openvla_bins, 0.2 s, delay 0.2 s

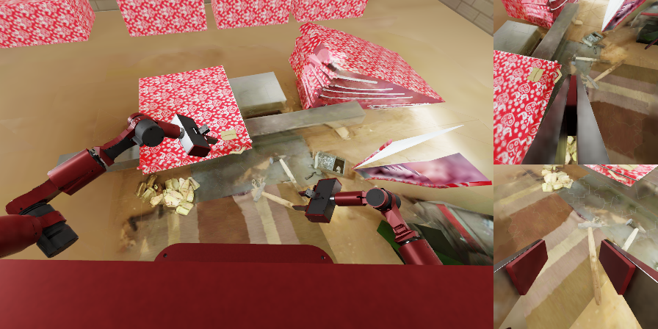R 204 140 908, -60 15 78, 46 -73 50, 59. L -124 -88 878, 61 9 79, 50 73 -47, 0. Base. Camera 1072, 1 -56 -83

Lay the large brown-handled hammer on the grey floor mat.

128 128 128 128 128 128 161 128 128 128 128 128 128 0 136 127 129
